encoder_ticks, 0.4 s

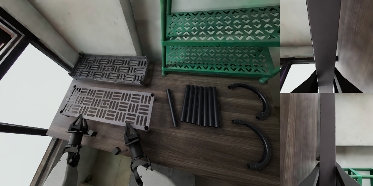R joints -8 -18 74 81 59 -32 -27, 380 184 63, 83 55 -4, 5 0 100, 21. L joints -30 5 22 -90 -80 -12 -24, 377 467 63, 98 19 -6, -6 0 -100, 21. Camera 333 -2 623, 37 27 -89, 21 -96 -20
1955,1845,2895,2973,2717,1679,1744,21,1704,2099,2296,1026,1135,1913,1774,21

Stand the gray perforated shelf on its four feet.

1954,1847,2894,2967,2717,1681,1739,36,1709,2100,2293,1032,1133,1914,1769,36
